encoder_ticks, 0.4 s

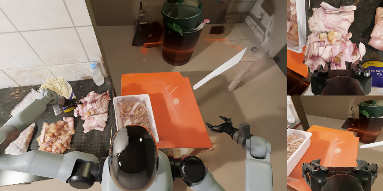R joints -143 47 111 121 55 -32 -50, 298 -459 237, 74 33 -59, 38 -92 -3, 102. L joints 86 23 -23 -99 33 -39 13, 476 421 134, 34 -26 -90, -24 90 -35, 41. Camera -91 -23 1201, 51 -1 -86, -3 -100 0
420,2586,3306,3423,2670,1682,1483,102,3024,2305,1787,927,2424,1601,2201,41

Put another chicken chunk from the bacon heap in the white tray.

420,2586,3306,3423,2670,1682,1483,102,3099,2393,1765,907,2368,1666,2216,36
